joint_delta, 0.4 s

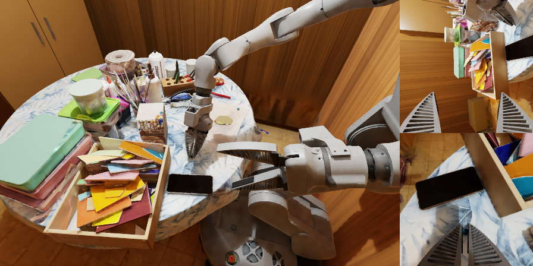R joints -21 -29 -69 -89 14 -53 46, 512 31 32, 8 41 -91, 98 -19 0, 10. L joints 155 77 -10 -167 44 71 13, 367 255 289, 94 0 -33, -33 2 -94, 118. Camera 373 533 668, 15 -69 -70, -98 -21 0

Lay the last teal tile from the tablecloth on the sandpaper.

R504499505496505495503495
